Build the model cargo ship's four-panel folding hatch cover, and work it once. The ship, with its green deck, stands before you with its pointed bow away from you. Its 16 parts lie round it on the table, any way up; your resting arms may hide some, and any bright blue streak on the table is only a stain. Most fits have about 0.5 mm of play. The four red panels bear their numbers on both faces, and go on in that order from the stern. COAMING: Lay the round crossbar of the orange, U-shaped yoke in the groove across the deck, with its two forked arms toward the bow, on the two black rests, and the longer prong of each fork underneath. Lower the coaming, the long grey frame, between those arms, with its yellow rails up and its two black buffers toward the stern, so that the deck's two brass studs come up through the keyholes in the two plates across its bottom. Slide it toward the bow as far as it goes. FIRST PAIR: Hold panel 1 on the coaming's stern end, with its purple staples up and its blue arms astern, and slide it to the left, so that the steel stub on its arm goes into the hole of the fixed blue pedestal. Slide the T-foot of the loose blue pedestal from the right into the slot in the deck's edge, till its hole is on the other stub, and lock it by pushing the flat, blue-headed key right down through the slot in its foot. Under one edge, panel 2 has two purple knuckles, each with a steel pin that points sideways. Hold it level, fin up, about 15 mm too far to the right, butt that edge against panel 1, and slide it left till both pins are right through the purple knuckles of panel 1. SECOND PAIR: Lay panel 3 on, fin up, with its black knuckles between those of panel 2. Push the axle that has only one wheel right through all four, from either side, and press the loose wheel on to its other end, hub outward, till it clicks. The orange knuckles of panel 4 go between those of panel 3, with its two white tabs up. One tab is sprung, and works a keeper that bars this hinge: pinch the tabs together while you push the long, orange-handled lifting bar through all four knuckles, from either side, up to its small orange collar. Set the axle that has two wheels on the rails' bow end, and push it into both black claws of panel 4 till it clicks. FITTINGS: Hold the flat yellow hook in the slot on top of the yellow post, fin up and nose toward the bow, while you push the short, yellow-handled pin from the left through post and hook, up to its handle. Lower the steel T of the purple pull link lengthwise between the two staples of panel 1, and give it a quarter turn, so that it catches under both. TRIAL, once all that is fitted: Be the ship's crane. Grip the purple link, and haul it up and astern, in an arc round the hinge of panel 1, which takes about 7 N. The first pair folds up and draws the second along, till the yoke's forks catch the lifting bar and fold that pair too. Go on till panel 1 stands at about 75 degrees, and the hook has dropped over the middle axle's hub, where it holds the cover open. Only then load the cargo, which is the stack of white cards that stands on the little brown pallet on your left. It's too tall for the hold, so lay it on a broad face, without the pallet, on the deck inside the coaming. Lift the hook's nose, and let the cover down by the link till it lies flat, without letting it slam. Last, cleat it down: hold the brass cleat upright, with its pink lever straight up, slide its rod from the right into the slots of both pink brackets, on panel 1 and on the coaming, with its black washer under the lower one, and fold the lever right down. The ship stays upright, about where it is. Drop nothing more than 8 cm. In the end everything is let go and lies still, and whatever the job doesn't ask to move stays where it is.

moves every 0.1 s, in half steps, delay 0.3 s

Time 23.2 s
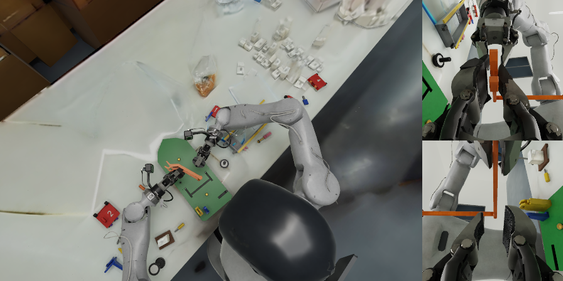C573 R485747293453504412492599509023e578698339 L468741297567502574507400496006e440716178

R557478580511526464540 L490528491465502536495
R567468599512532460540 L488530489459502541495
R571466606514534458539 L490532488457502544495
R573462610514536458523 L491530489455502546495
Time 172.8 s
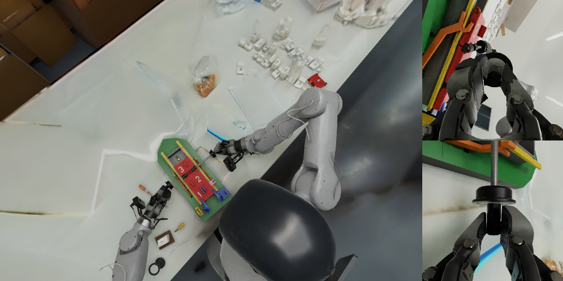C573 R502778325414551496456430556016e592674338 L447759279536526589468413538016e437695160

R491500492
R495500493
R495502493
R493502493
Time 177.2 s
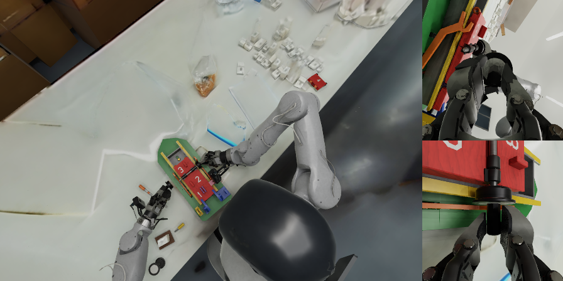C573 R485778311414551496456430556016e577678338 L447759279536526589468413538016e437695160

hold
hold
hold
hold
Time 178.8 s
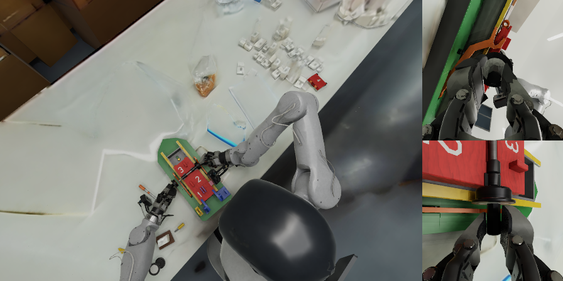C573 R484778310414551496456430556016e576679338 L451773282536526590468413538016e436704169

hold
L506500500501502499490
L511498499
L511498502
L509498502
L506500503
L507500504
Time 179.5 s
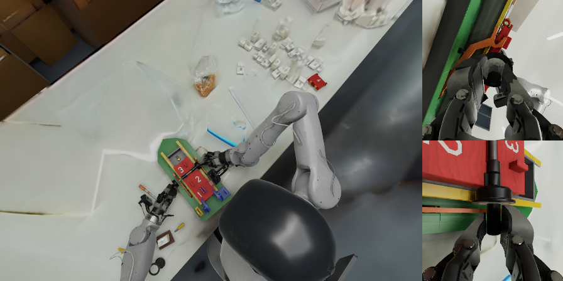C573 R485778310414551496456430556016e576679338 L452773282537525589468413538016e436704169

L507500504
L507500504
L507500504
L507500504
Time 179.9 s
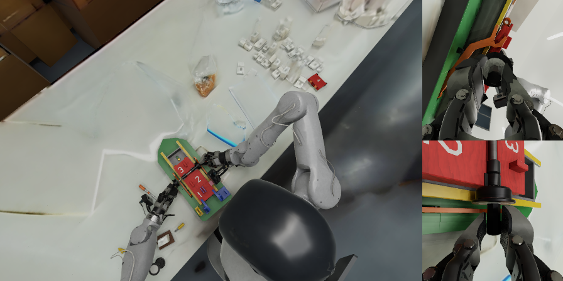C573 R485778310414551496456430556016e576679338 L452773282537525590468413538016e436704169

L507498504
L507498504
L507500504
L507500504
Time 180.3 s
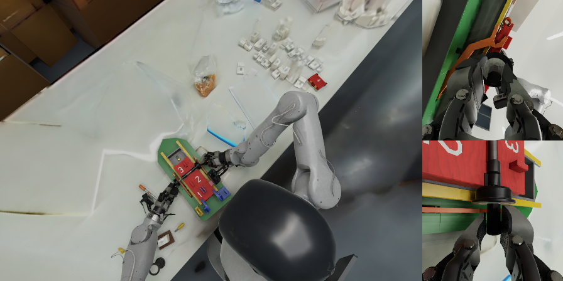C573 R485778310414551496456430556016e576679338 L453773283537525589468413538016e436704169

L509498505
L509498505
L507498504
L504498501
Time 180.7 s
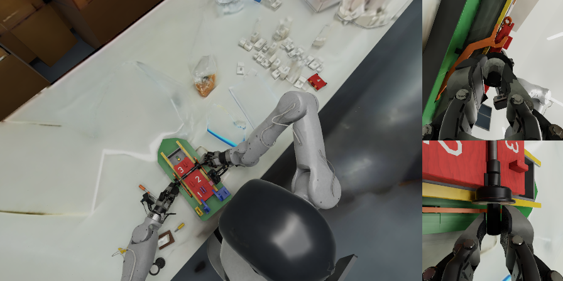C573 R485778310414551496456430556016e576679338 L454773284537526589468413538016e436704170

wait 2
L507498504
L510498507
L513498509
L515498511
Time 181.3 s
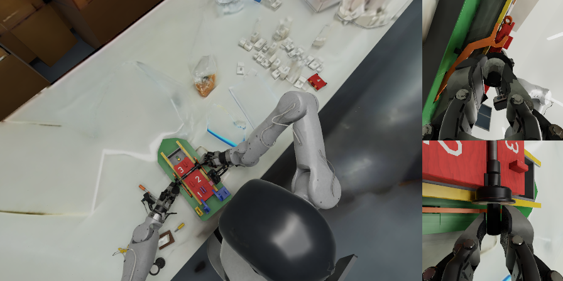C573 R484778310414551496456430556016e576679338 L454773284537526589468413538016e436704170

L516498509
L513498509
L512498508
L513498506
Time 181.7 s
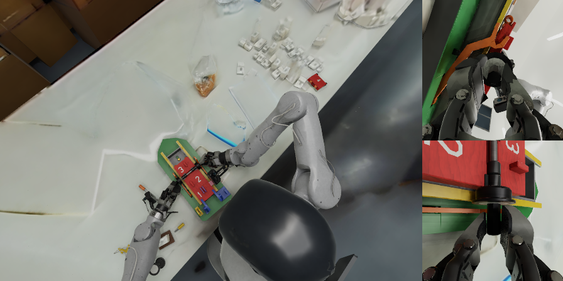C573 R485778310414551496456430556016e576679338 L456774286536526590468413538016e436705171

L510498507
L507498504
L507498504
L506498503
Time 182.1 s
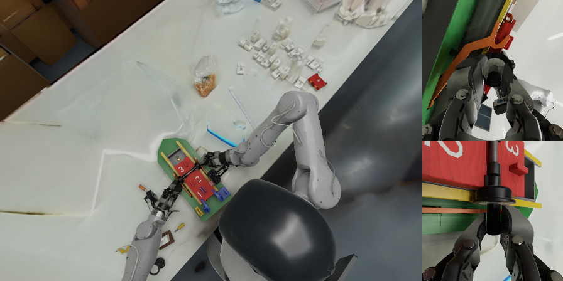C573 R485778310414551496456430556016e576679338 L457774287536526589468413538016e436705172

L504498501
L501498499
hold
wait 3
R500500500500500500516 L501498499501502499514
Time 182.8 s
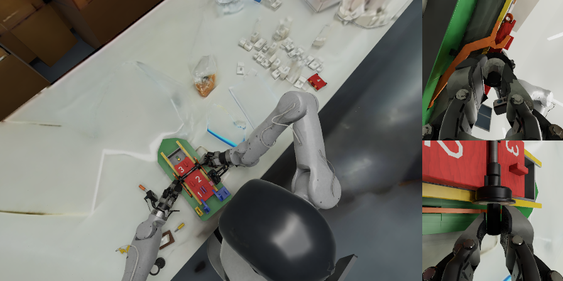C573 R485778310414551496456430556016e576679338 L458774287537526589468413538016e436705172

R500500500500500500516 L500500500500500500513
R500500500500500500514 L499502501499498501510
R500500500 L499504499
R513492501 L492502485
R526486502 L485500472
R537480507 L481496461
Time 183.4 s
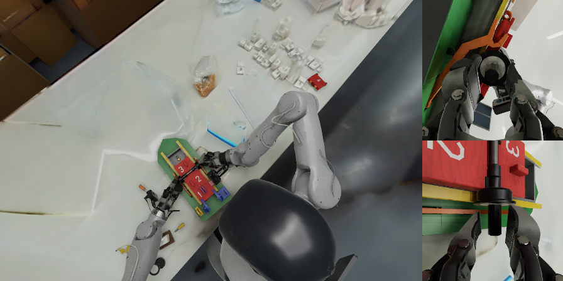C573 R485778310414551495455430556031e576678338 L458773287537525590468413537027e436705172

R543478512 L480494457
R539482511 L481496461
R529488510 L484498470
R517496508 L492500485
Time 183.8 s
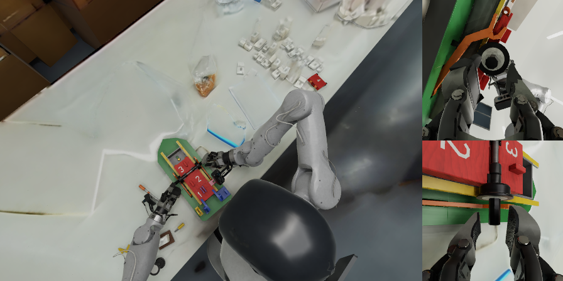C573 R489774309414551494455430555031e580676338 L456771282537525589468413538027e436703168

R507500507e516502501 L497504494
R504502504 L501504499
R503502506 L500506497
R502504504 L499506499
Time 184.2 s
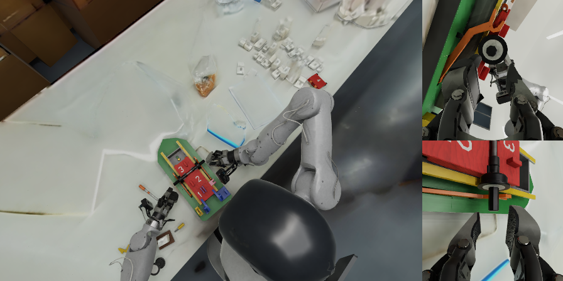C573 R494772310414550495455430555031e585673337 L453770277537525590468413537027e437701163

R502504504 L499506499
R502504504 L499506499
R503504506 L499506499
R503504506 L499506499
R503504506 L499506499
R503504506 L499506499
R503504506 L500504497
R502504504
R502502504
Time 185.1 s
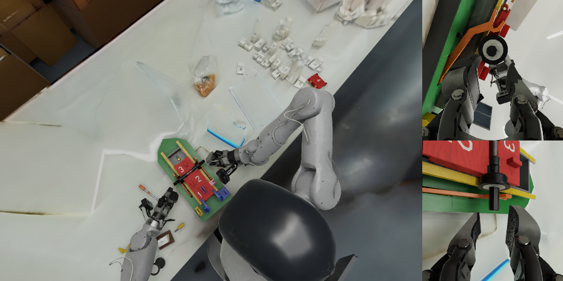C573 R494772310414550495456430556031e586673338 L453770277537525590468413538027e437701163

hold
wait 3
R504500522499508499540
R506498544497516497540
R511496586494532497540
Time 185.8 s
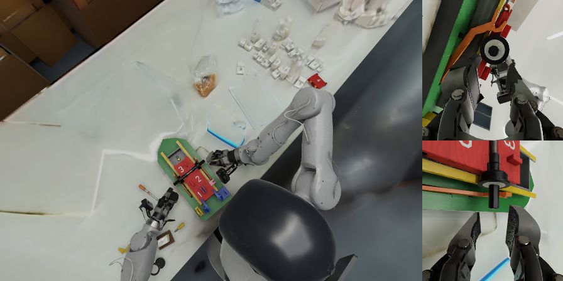C573 R494772311414551495456430556031e587673338 L453771277537526589468413538027e437701163

R515494617493542496540
R519492636490550496540
R519488642491552498526
R529490643493552499511
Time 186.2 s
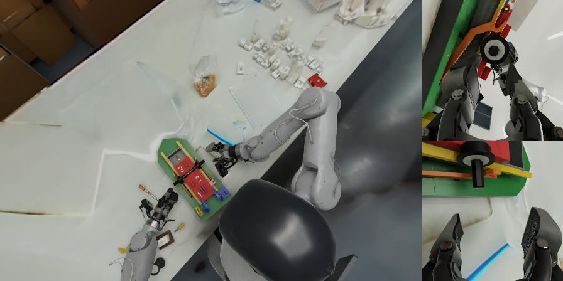C573 R497772323416553507463433565082e593673337 L453771277537526589468413538027e437701163

R536490641492554500500
R550494635492554500500
R557494631493554502500
R567496629493554505500
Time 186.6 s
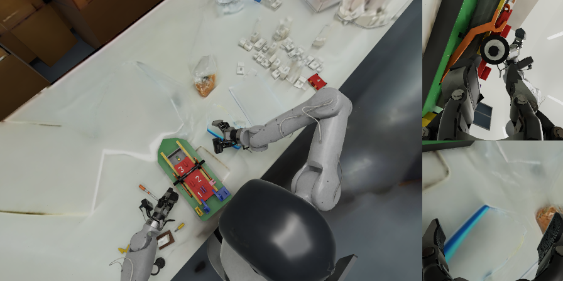C573 R504772351425557533488439578115e603675336 L453771277537526589468413538027e437701163

R569496629493554505500
R580500622495556506500
R586498614496556507500
R599506605493556507500
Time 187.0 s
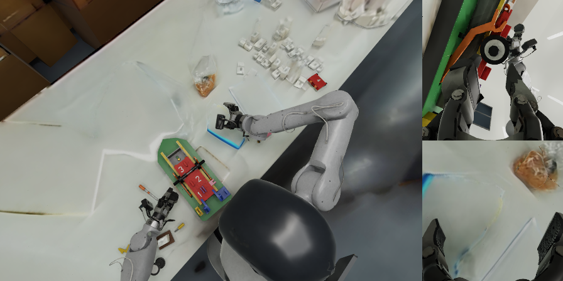C573 R517772377442559556520444580115e611678335 L453771277537526589468413538027e437701163

R602504602495556509500
R610506596496556510500
R614506588496556510500
R624508578498558511500
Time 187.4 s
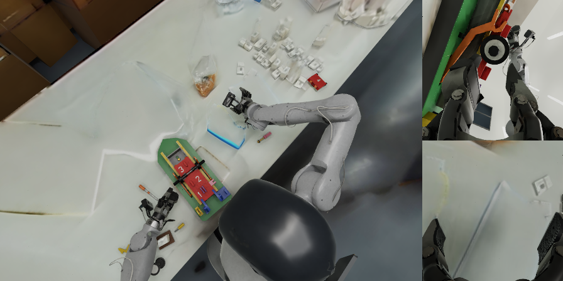C573 R536773399465560572553449568115e616683333 L453771277537526589468413538027e437701163

R625508571499558513500
R629512561499558513500
R633510556502560513500
R637512546503560514500
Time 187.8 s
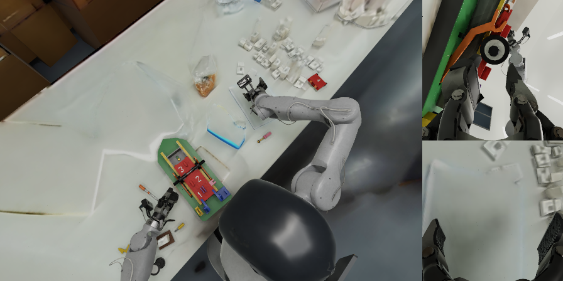C573 R561774415492560580580456541115e619687332 L453771277537526589468413538027e437701163

R639514538502560515500
R644516526504562517500
R645516519506562517500
R643520509507564520500
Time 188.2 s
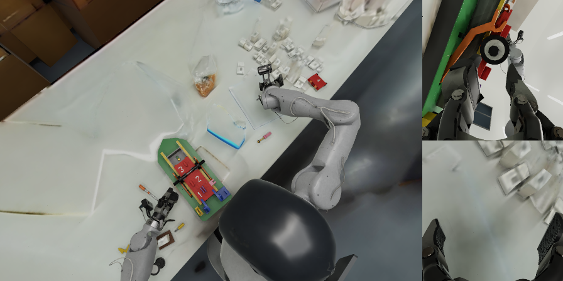C573 R587777425520560577594466503115e621691331 L453771277537526589468413538027e437701163

R643520504507564520500
R636522494509562519500
R627524489511562518500
R607522487509552517500
